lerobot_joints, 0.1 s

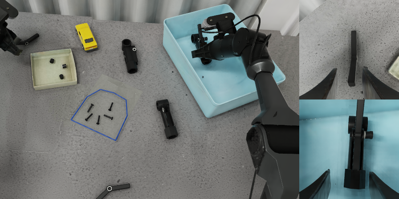R joints -2 124 -110 13 49 -22, 556 -263 63, 53 15 -83, 28 -96 0, 45. L joints 7 128 -119 -23 55 59, 571 309 66, 55 -20 -81, -60 -77 -21, 27. Camera 0 -3 714, 50 -10 -86, -2 -99 11
{"right_j1.pos": -2.3, "right_j2.pos": 124.1, "right_j3.pos": -110.0, "right_j4.pos": 13.4, "right_j5.pos": 48.5, "right_j6.pos": -21.6, "right_grip.pos": 46, "left_j1.pos": 6.8, "left_j2.pos": 127.6, "left_j3.pos": -119.3, "left_j4.pos": -23.1, "left_j5.pos": 54.9, "left_j6.pos": 58.8, "left_grip.pos": 27}

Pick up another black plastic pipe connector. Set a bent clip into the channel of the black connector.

{"right_j1.pos": -1.2, "right_j2.pos": 116.9, "right_j3.pos": -110.9, "right_j4.pos": 16.4, "right_j5.pos": 49.8, "right_j6.pos": -22.4, "right_grip.pos": 46, "left_j1.pos": 6.8, "left_j2.pos": 127.6, "left_j3.pos": -119.3, "left_j4.pos": -23.1, "left_j5.pos": 54.9, "left_j6.pos": 58.8, "left_grip.pos": 27}
